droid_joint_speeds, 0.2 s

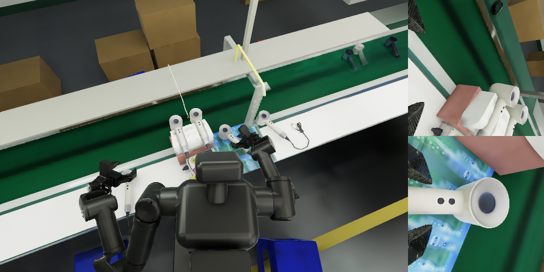R joints -13 -20 17 -90 11 40 43, 519 -164 51, 47 46 -75, 73 -68 4, 63. L joints 46 16 60 -137 20 39 -59, 269 445 267, 75 -30 -59, -38 -93 -1, 95. Camera -155 32 1355, 48 1 -88, -1 -100 -1

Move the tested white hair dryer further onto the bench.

[0.09, -0.15, -0.10, -0.59, -0.03, 0.48, 0.22, 0.32, 0.00, 0.00, 0.00, 0.00, 0.00, 0.00, 0.00, 0.00]
